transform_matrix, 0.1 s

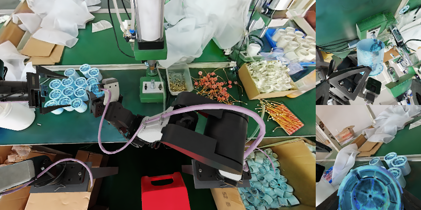R 275 159 178, 74 67 -5, 56 -66 -50, 51. L 255 245 215, 30 -78 -54, 90 5 43, 90. Camera 21 -61 604, 42 -2 -91, -2 -100 1
right matrix: 0.361 0.563 0.744 0.275 -0.342 -0.662 0.667 0.159 0.867 -0.495 -0.047 0.178; gripper: 0.051
left matrix: 0.313 0.901 0.300 0.255 0.620 0.045 -0.784 0.245 -0.720 0.431 -0.544 0.215; gripper: 0.090

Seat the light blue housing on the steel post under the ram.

right gripper: 0.041
left matrix: 0.309 0.903 0.299 0.259 0.622 0.046 -0.781 0.239 -0.719 0.428 -0.548 0.210
